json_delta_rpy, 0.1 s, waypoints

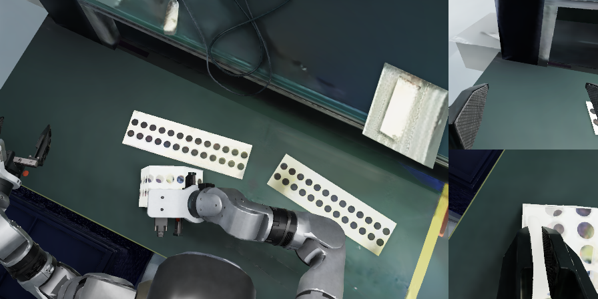R 171 134 80, -6 70 -71, 97 21 13, 9. L 238 392 182, 96 5 -26, 6 -100 1, 82. Camera 101 -6 959, 22 5 -97, 24 -97 0

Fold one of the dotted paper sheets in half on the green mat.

{"right": {"position": {"x": -7.3, "y": 23.6, "z": -5.6}, "rotation": {"roll": 0.6, "pitch": -0.4, "yaw": 0.7}, "grip": 0.00}, "left": {"position": {"x": -0.4, "y": 0.8, "z": -0.2}, "rotation": {"roll": -0.2, "pitch": -0.5, "yaw": 0.5}}}
